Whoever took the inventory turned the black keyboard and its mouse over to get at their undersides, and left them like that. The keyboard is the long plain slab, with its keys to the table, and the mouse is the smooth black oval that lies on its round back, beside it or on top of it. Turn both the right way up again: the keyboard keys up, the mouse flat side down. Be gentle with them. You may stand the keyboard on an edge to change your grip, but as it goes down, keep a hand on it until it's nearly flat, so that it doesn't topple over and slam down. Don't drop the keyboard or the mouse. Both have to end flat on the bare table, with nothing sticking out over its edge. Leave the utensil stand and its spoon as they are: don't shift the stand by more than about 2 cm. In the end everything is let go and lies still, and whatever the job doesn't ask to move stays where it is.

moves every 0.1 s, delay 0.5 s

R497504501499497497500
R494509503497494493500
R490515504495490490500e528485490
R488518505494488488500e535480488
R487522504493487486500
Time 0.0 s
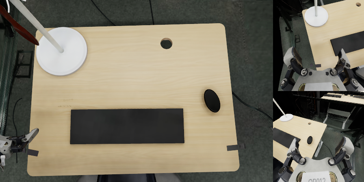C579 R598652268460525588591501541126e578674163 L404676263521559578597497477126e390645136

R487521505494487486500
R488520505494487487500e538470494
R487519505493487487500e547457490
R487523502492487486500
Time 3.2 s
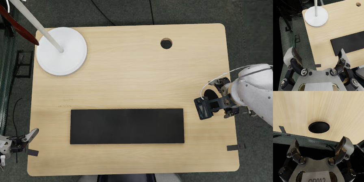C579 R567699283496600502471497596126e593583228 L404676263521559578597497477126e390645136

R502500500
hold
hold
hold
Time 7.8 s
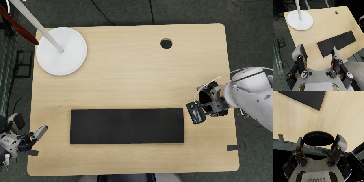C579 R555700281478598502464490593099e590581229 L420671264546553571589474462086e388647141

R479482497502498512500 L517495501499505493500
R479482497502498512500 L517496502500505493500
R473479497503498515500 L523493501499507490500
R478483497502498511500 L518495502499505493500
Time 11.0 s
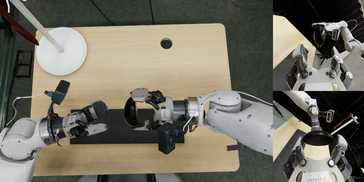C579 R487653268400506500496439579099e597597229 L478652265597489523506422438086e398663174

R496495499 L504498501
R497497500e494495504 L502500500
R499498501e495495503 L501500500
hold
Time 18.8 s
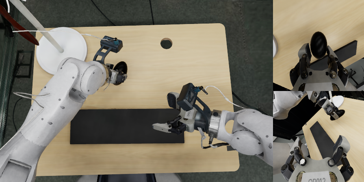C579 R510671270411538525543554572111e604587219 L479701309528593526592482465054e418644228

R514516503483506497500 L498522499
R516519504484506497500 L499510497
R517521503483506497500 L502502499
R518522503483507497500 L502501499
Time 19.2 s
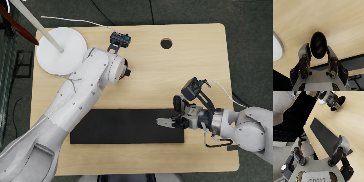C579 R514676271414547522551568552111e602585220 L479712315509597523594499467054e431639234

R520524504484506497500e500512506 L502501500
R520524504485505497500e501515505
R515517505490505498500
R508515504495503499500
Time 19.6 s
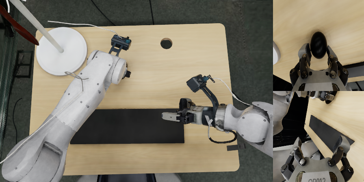C579 R520683272418554517557577528111e600586223 L478717315508597523595500467054e435638234

R505515502497501500500
R504514501
R502511501498501500500
R501509501
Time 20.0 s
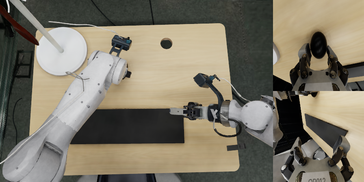C579 R528692273421560511561579508111e599590225 L478717315508597523594500467054e435638234

R501507501
R501506502499501500500
R501505502
R501505501
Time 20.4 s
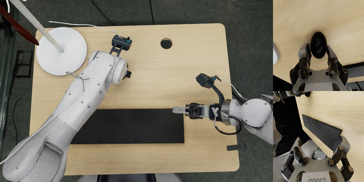C579 R530698273421561510561579504111e599593227 L478717315508597523594500467054e435638234

R500505501499500500500
R500503501
hold
Re496498503
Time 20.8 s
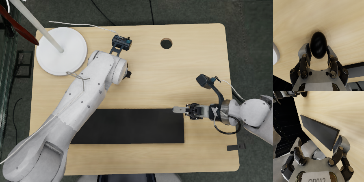C579 R531701273422561510562579502111e598595228 L478717315508597523594500467054e435638234

Re496498503
hold
R500499502
R500499502
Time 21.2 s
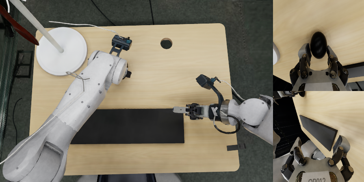C579 R531702273422562509562579501111e597596229 L478717315508597523594500467054e435638234

hold
hold
hold
L500501500
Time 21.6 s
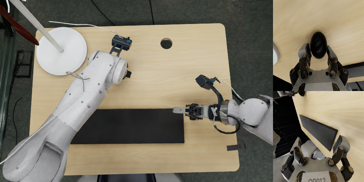C579 R531702273422561509562579501111e597596229 L478717315508597523594500467054e435638234

L500503500
L500504499
L500504499
L500505499
L499505499
L500500500
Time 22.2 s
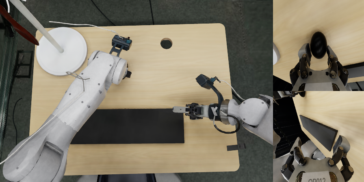C579 R531702273422561509562579501111e597596230 L479718315508597523594500467054e435638234

L500500500
hold
hold
hold
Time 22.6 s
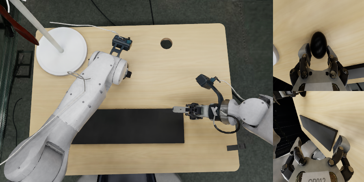C579 R531702273422561509562579501111e597596230 L479718315509597524594500467054e436638234

hold
L500501499500500500518
L500501499500500500518
L500501500500500500513
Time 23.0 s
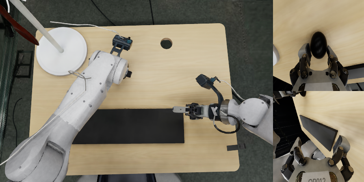C579 R531702273422561509562579501111e597596230 L479718315508597523594500467054e437638234

hold
hold
hold
hold
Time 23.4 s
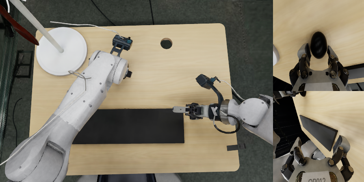C579 R531702273422561509562579501111e597596230 L479718315508597523594500467069e437638234

L500486500
L500472500
L492464494502498496539
L484463488504495493539
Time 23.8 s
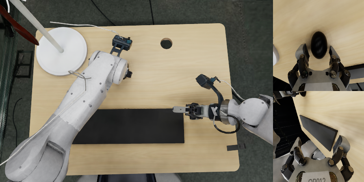C579 R531702273422561509562579501111e597596230 L479719315508597523594500467070e435638234

L476478480504494492527
L476492476505493491509
L475498474504493490500
L474499474504493490500
L473497475505492491500e458511463
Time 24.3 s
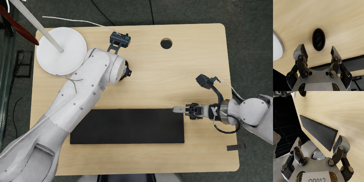C579 R531702273422561509562579501111e597596230 L476706313511596525596496471101e425641231

L474498475504493491500e462508462
L473498475505493491500
L472498474505492491500
L472499474504492491500
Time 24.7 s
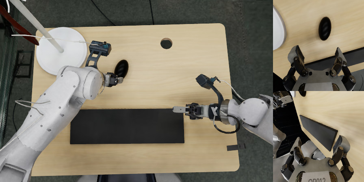C579 R531702273422561509562579501111e597596230 L466703304521592533597485480109e406648219

L472498475504492491500
L473498476504493492500
L477499478503494493500
L482500483502495495500
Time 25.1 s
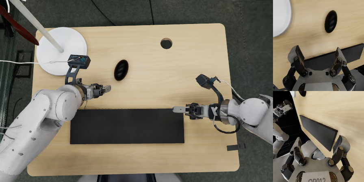C579 R531702273422561509562579501111e597596230 L456702294530586542595472489109e392652203

L487505488501496497500
L490508492501498497500
L492509493501498498500
L492509495
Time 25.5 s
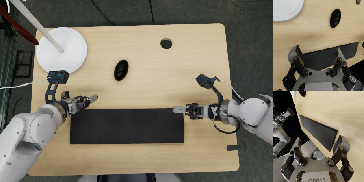C579 R531702273422561509562579501111e597596230 L446701286536579550592461496109e384653187

L494508495500499499500
L495505496
L494506496500498499500
L495505497
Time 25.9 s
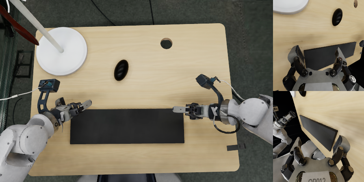C579 R531702273422561509562579501111e597596230 L442703282537576554590456499109e382652179

L495506497
L496505498500499499500
L497503498
L498502499
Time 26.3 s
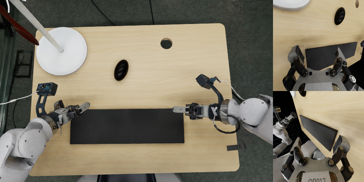C579 R531702273422561509562579501111e597596230 L440705280538575555589455500109e382652176

hold
hold
R499502500 L499502500
R499504500 L500505500
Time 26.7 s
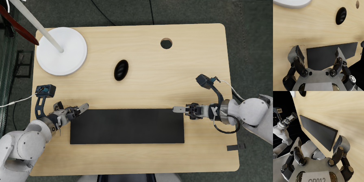C579 R531702273422561509562579501111e597596230 L440706280538574555589454501109e382652174

R499506499 L500507500
R499506499 L501507500
R498506499 L501507500
R498506499 L501507500
R498506498 L501506500
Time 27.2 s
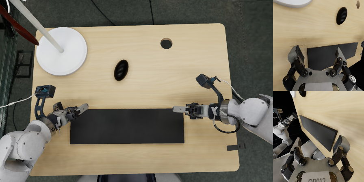C579 R531703274422561510562579501111e596596230 L439707280538574555589454501109e382653174

R499506498e493503506 L501506500
R499506498e492503506 L501506500
R500507498 L501505500
R500506498 L501504500
